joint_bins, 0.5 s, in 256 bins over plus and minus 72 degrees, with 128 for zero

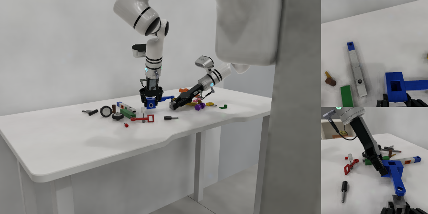R joints 20 121 -85 -37 90 56 245, 369 -40 21, 37 75 -54, 90 -44 1, 22. L joints -34 -110 128 81 -28 -58 -28, 393 70 46, 39 -25 -88, -45 -89 6, 36. Camera -465 763 318, 73 -63 -26, -65 -76 0

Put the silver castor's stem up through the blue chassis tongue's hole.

128 128 128 128 128 128 128 0 127 128 130 125 128 131 127 0
